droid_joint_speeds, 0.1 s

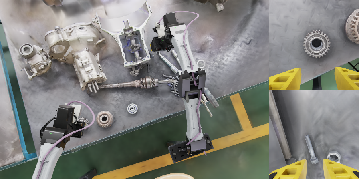R joints -8 149 139 -72 -22 -1, 529 -319 52, 16 36 -92, -6 -93 -37, 21. L joints -28 87 68 -58 0 0, 272 166 135, 19 -10 -98, -46 -89 0, 42. Camera 130 -64 1187, 20 -7 -98, -33 -94 0

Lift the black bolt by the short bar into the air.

[0.00, 0.01, 0.02, -0.01, 0.00, 0.00, 0.79, 0.00, 0.00, 0.00, 0.00, 0.00, 0.00, 0.56]
